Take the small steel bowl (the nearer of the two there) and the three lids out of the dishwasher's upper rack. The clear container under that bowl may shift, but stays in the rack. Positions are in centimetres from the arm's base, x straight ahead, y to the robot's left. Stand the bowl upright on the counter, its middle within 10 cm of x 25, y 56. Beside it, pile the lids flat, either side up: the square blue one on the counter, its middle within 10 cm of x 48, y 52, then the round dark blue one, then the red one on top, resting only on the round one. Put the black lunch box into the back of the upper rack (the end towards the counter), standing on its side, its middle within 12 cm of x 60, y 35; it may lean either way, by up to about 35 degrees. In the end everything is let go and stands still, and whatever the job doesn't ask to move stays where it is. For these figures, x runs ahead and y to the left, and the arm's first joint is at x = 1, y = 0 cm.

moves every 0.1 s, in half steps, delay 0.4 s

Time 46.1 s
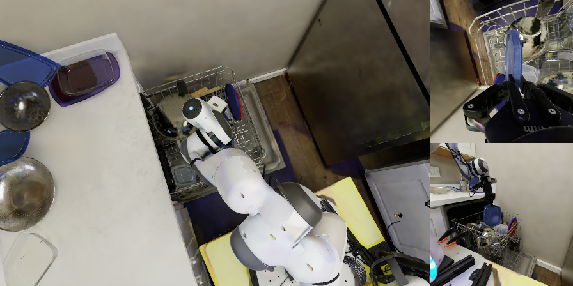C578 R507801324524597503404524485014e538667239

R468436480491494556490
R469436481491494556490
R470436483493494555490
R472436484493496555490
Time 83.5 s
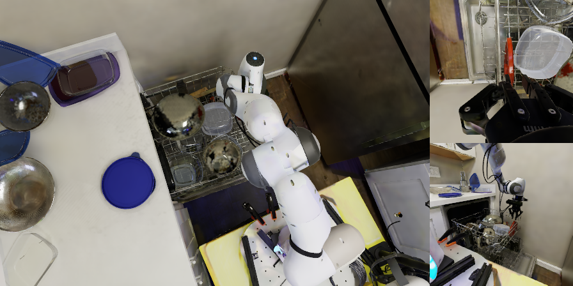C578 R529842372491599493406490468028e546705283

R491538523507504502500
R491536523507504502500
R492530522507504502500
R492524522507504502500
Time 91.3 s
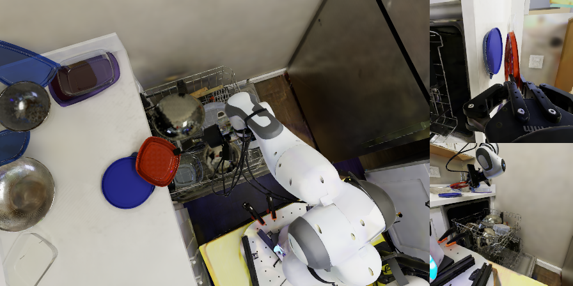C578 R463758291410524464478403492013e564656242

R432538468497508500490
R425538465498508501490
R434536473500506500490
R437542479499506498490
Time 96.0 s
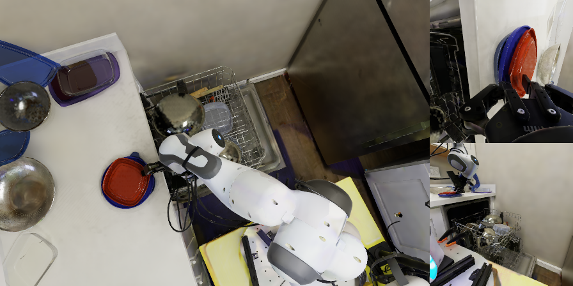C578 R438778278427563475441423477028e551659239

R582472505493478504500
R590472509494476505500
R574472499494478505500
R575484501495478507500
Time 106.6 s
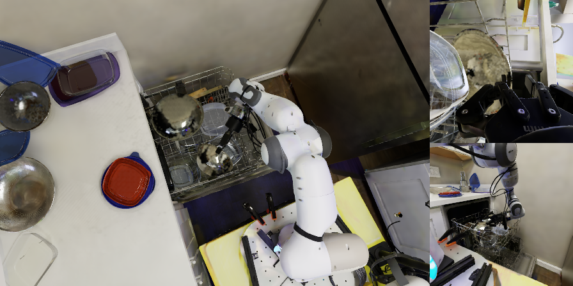C578 R503835305450518416491402485041e564731294

hold
hold
hold
hold
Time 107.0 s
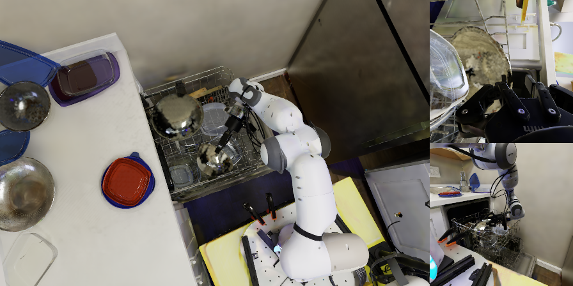C578 R503836305449517415491401486041e564733294

hold
hold
R502498499500500500460
R502498499500500500460
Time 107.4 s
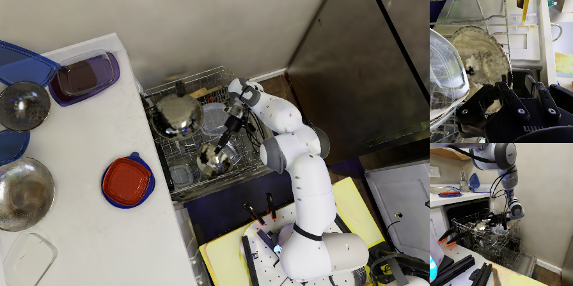C578 R503836305450517415491401486041e564733294

R502498499500500500463
R502498499500500500472
R502498499500500500481
R502498499500500500489
R502498499500500500489
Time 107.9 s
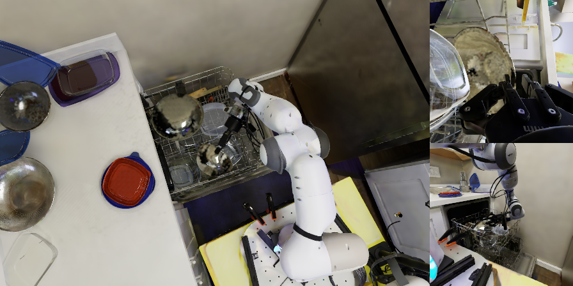C578 R503836305450517415491401486019e564733294

R502498499500500500489
hold
hold
hold
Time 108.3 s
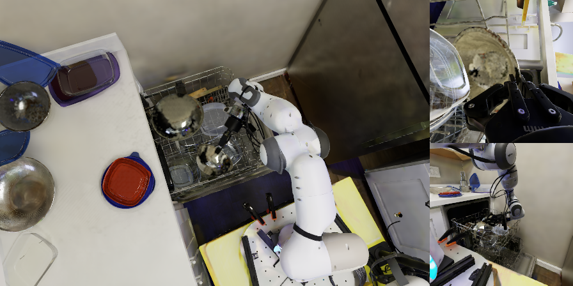C578 R503836305450517415491401486012e564731294

hold
R496462493
R494428487
R488394479506500498490
R483370470513498494490
R475358456528496490490
R467360447543494486490
R465364438553492483490
R469366430559492483490
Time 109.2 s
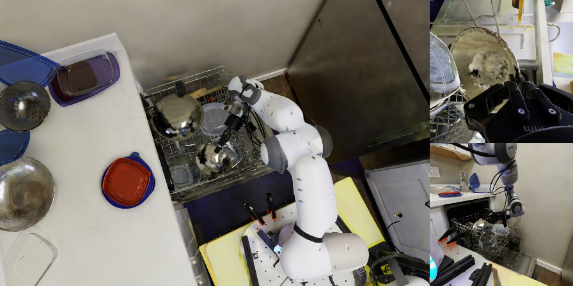C578 R501823304450519415490402484012e563718291

R476372429560490482490
R483376431562490481490
R487380436562490481490
R488382440562492478490
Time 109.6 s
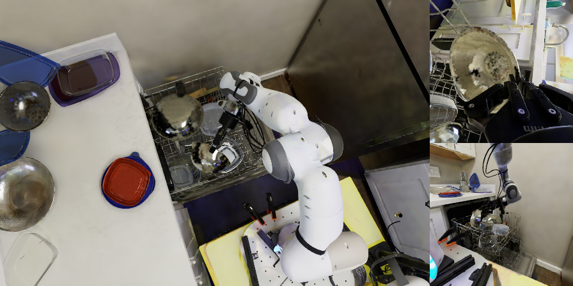C578 R495806301455537419485407466012e560694282

R489384445562492478490
R487386449563492479490
R483392447563492479490
R476396445563492479490
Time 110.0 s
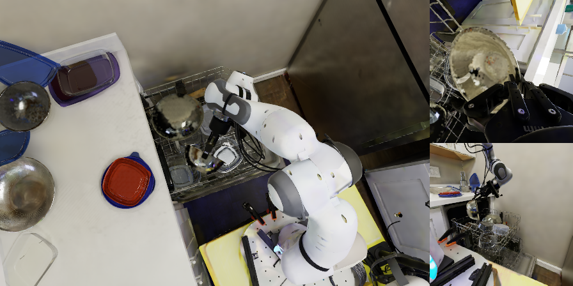C578 R489784291464563432481423439012e560666257

R469408437564492481490
R462416431564492481490
R459436430560494485490
R458452433555494486490
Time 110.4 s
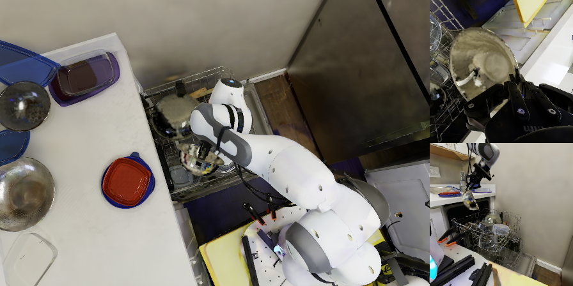C578 R485769284472580447479442422012e565655236

R459462440550496488490
R472478469538498492490
R466484468535498495490
R458490464535496495490
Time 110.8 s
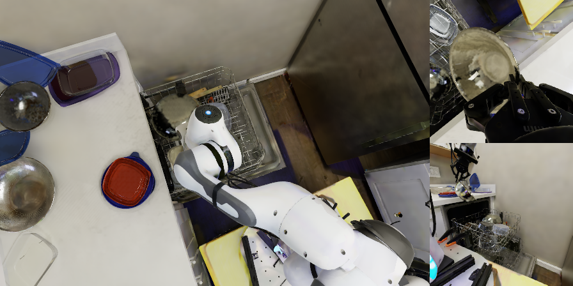C578 R478757270482593469479466408012e572650217

R448490452536496494490
R452490457532496498490
R448492452530496499490
R447494451530496499490
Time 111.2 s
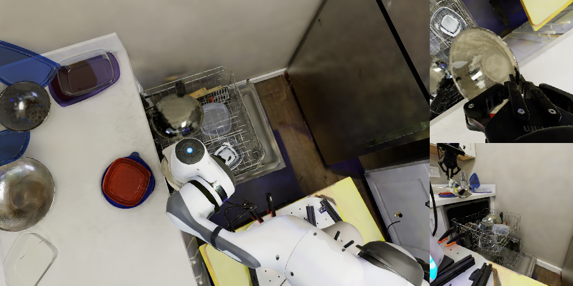C578 R475755262488598483480481404012e575650208

R440498443532494498490
R446498453528494500490
R440498448527494501490
R436500447527496501490
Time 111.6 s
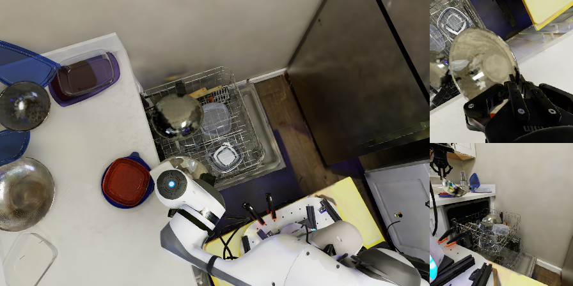C578 R469755252492600494481492402012e575650204

R428502437526494500490
R430500446520494502490
R424500441518494503490
R417500439520494502490
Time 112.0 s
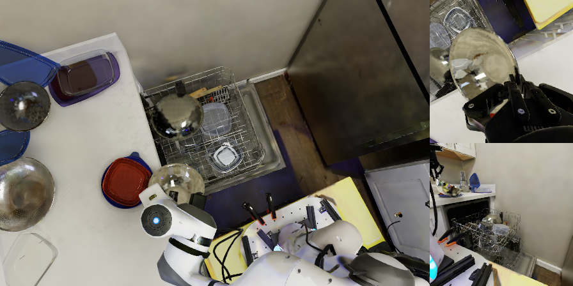C578 R465757243496600505482505402012e574650202

R411504428520492502490
R417500436514494501490
R419500432513494500490
R419498432514494499490
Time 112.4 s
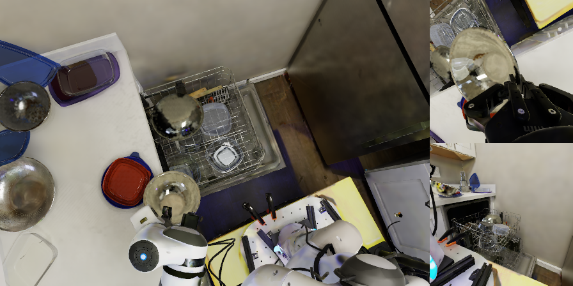C578 R461759234499599517484516403012e571651203

R414500420516494497490
R422498430510494500490
R418500422508496501490
R417500421510496500490
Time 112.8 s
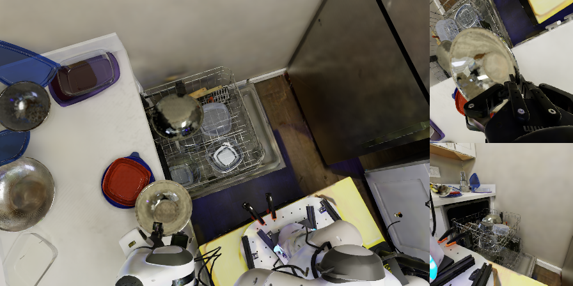C578 R455761224500596527487527405012e565651208

R415502412513496497490
R423502421509496498490
R420510421507496499490
R418516425510498500490
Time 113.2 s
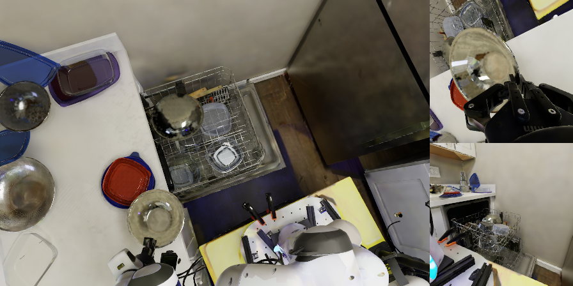C578 R449762215502593536490536407012e554654216

R419520426512498498490
R427532433507498499490
R434538448
R442538464501500502490
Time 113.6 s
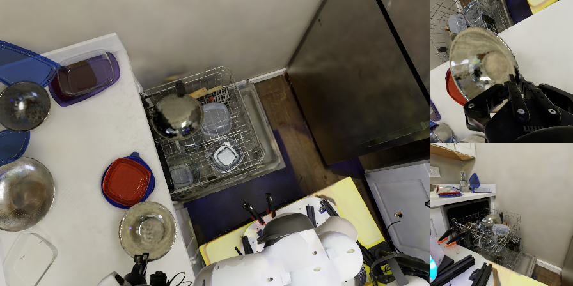C578 R442764205504590543493544410012e542660221

R451526478
R456520481
R460514483
R465510485
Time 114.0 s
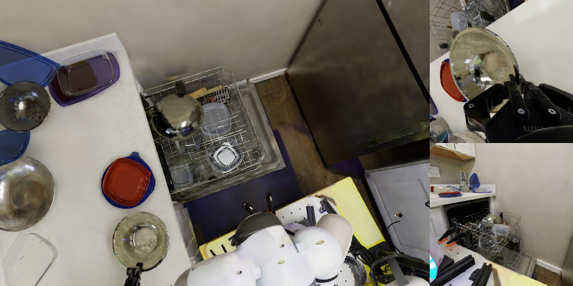C578 R437770197505588547495548412012e531667221

R466514484
R466520484
R466524484
R468526483
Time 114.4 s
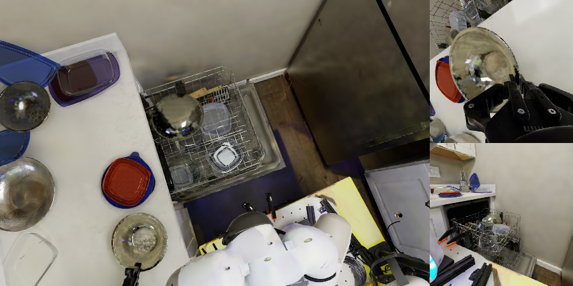C578 R436773197506587548495549413012e528670221

R468526483
R468524483
R469524481494498502490
R470524483494498502490
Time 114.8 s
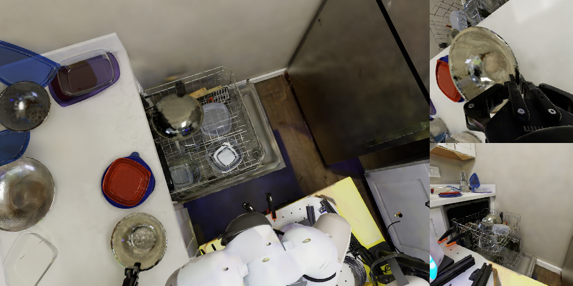C578 R435774197505587549494550413012e527670221

R470524483494498502490
R470524483494498502490
R473524483494500502490
R476524483494500502490
R482522484
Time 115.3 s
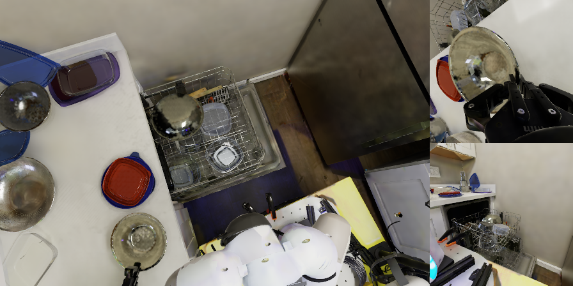C578 R434774197505587550495550414012e526671221

R486520486
R490518490
R492516491
R494516492
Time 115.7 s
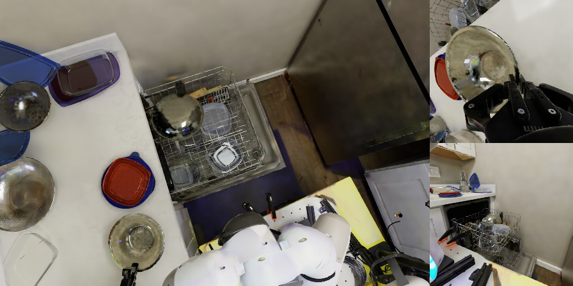C578 R433775196504587549494549413012e525672221

R494514492
R495514494
R495514494
R495514494
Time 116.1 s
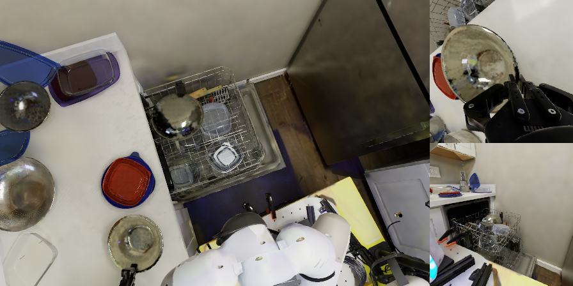C578 R432775196504587549494549413012e524673221

R495514494
R495514494
R495514494
R495514494
R495514494
R495514494
R495512494497500500540
R495512494497500500540
R494506489497500500540
R491490486497500503540
R488456476498498504540
R491428466499498506532
R503390466501498504523
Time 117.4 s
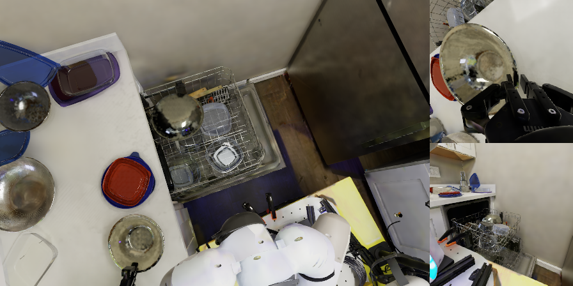C578 R433778195506588548495548413030e524673221

R521360472501500502514
R541336490503500500506
R538364502
R550360514
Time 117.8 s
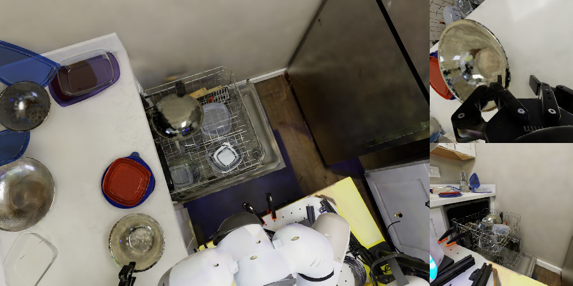C578 R430773191504589546494546412068e524673219

R545400517505496496500
R538430518503496495500
R533456515502496496500
R527472511
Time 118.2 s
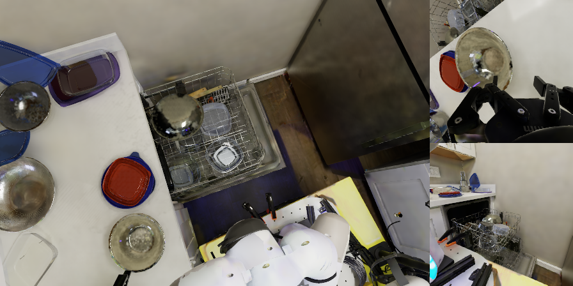C578 R432756189503589546492546412070e529668217

R527476511
R528476508
R525476508
R521480506
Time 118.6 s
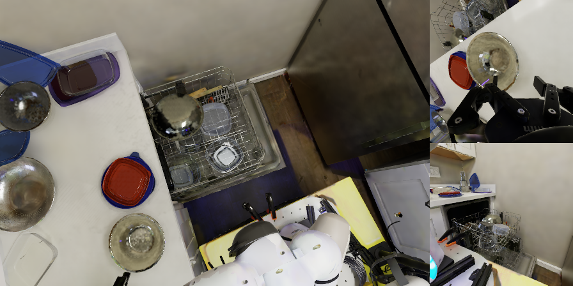C578 R433752190503588547492547412070e532666217

R514486504
R505496503
hold
R496506501
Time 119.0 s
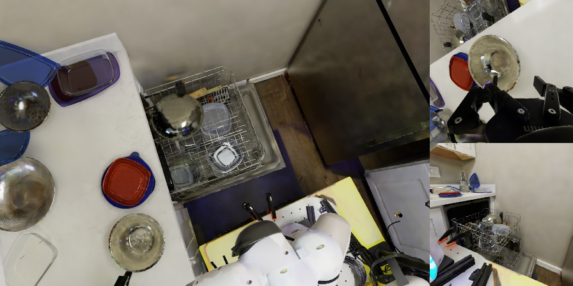C578 R436750190504588547494547412070e534664217

R494506499
R493504498
R493504495
R493504495
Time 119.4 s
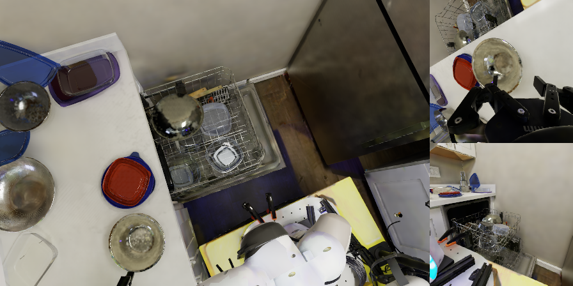C578 R438749191504588548494548412070e536663216

R493504495
R493504495
R493504495
R493502495
R493502495
R493500495
R493500495
R495498497
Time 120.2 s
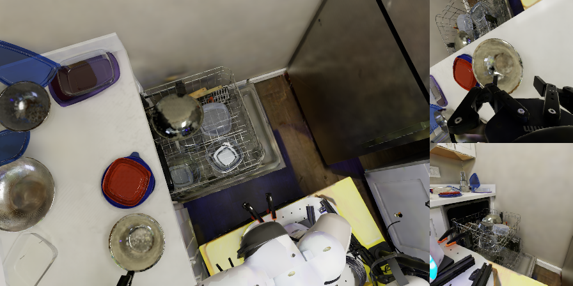C578 R438749191504588548494548412070e536663216

R496498495
hold
hold
hold
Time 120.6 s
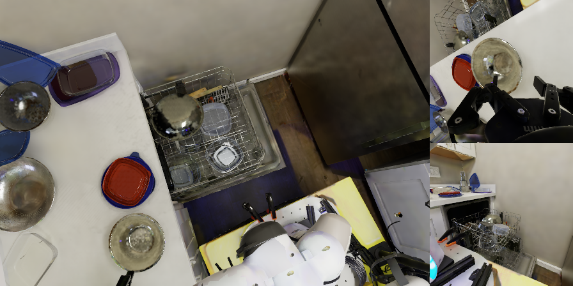C578 R437749191504588547494547412070e536663216

hold
hold
hold
hold
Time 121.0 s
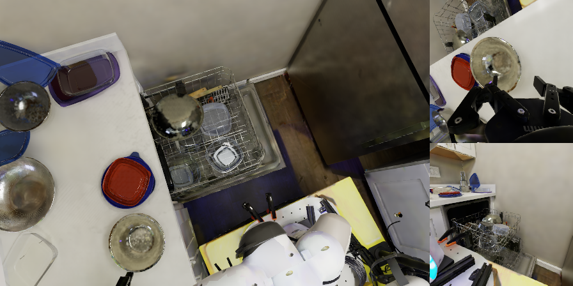C578 R437749190503588547495547412070e535663216

done
